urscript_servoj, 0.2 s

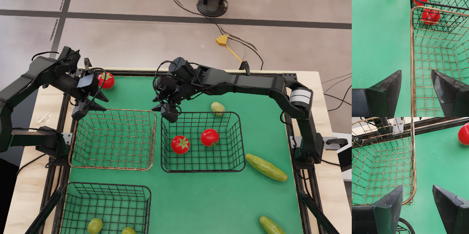R joints -21 123 98 -19 -21 -3, 143 100 158, -10 77 -63, 98 -4 -20, 37. L joints 71 69 46 -62 45 66, 142 282 155, -17 -70 -69, -98 4 21, 36. Camera -290 41 1019, 41 -1 -91, 1 -100 2
servoj([-0.3632, 2.1442, 1.7091, -0.3279, -0.3722, -0.0576]) # right
rq_move(138) # right
servoj([1.2387, 1.2095, 0.8003, -1.0773, 0.7897, 1.1597]) # left
rq_move(140) # left

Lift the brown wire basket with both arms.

rq_move(140) # right
servoj([1.2553, 1.2325, 0.8061, -1.0667, 0.7903, 1.1759]) # left
rq_move(141) # left
